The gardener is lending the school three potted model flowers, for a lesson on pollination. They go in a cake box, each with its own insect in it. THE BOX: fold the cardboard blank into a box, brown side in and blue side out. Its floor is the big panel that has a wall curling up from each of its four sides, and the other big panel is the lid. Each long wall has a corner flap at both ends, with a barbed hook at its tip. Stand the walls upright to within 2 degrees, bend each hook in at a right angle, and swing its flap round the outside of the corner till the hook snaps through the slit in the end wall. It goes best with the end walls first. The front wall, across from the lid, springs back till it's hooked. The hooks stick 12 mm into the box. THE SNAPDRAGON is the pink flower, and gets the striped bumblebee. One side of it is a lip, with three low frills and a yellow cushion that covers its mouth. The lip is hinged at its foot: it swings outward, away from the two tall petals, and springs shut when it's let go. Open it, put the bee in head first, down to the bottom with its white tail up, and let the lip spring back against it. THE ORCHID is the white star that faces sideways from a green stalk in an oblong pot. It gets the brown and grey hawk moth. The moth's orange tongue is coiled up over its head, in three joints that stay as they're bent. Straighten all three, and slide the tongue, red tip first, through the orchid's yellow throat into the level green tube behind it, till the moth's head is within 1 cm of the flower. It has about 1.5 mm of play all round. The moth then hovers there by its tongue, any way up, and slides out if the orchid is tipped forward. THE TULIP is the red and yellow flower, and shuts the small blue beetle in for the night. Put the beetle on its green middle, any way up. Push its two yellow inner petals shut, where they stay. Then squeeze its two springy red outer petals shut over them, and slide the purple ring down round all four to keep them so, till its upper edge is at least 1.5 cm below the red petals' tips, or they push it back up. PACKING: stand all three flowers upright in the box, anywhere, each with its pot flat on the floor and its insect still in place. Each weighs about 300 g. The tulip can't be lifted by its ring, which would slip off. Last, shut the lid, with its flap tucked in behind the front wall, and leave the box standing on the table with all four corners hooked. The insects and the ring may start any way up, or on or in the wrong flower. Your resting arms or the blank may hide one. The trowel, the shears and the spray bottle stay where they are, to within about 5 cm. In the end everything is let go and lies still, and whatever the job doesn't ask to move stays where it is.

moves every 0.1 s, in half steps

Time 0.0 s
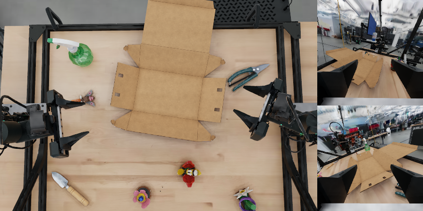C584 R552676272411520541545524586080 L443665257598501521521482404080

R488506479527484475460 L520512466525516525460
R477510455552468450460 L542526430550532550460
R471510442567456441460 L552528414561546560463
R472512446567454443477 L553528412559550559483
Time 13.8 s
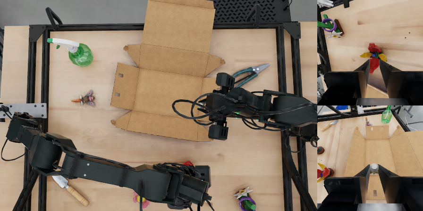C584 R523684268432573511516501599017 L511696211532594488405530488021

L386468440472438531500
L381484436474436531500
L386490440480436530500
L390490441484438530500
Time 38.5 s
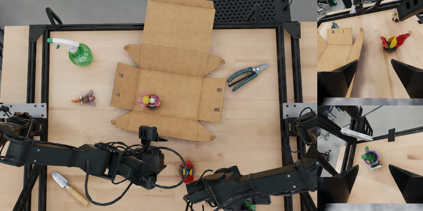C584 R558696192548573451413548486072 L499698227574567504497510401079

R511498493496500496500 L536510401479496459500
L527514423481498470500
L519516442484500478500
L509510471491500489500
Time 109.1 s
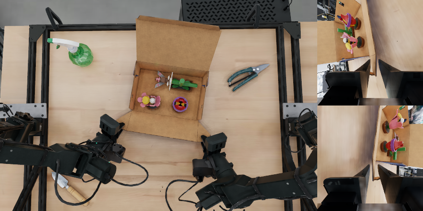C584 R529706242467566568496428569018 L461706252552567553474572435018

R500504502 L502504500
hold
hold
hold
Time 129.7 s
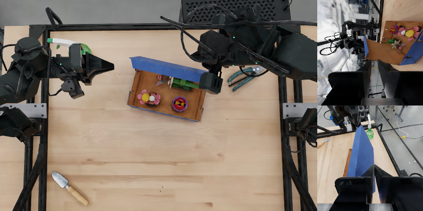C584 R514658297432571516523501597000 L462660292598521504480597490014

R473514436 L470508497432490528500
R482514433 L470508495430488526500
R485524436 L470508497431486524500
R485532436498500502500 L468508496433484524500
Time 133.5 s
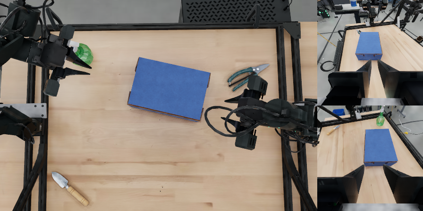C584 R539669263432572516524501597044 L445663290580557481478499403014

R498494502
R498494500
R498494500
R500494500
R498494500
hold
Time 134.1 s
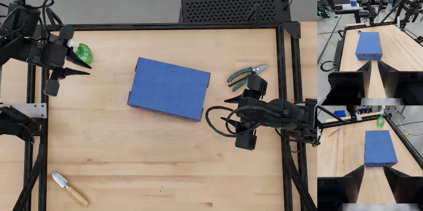C584 R538668263431571516524501597044 L445663290580557481478499403014

hold
hold
hold
hold
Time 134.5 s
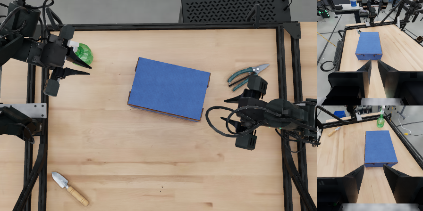C584 R538668263431571516524501597044 L445663290580557481478499403014

hold
hold
hold
hold
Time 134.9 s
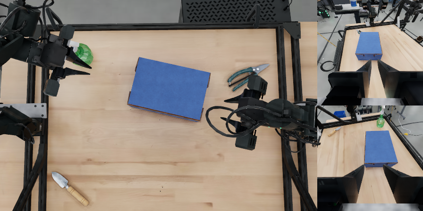C584 R538668263431571516524501597044 L445663290580557481478499403014

hold
hold
hold
hold
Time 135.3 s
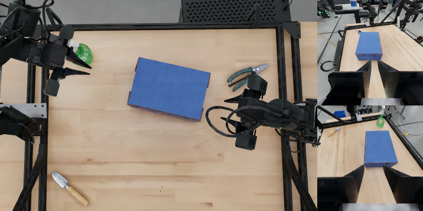C584 R538668263431571516524501597044 L445663290580557481478499403014

done
